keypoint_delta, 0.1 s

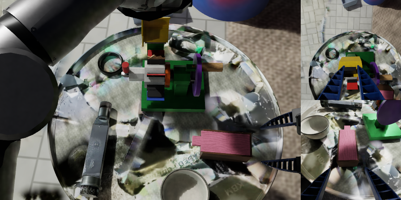R 265 734 215, -77 64 6, 9 1 100, 76. L 14 547 441, 1 94 35, 100 0 -2, 27. Camera 797, 0 91 41, 100 0 0

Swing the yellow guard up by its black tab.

R500500500500500495500500504 L499502500485500500514500499
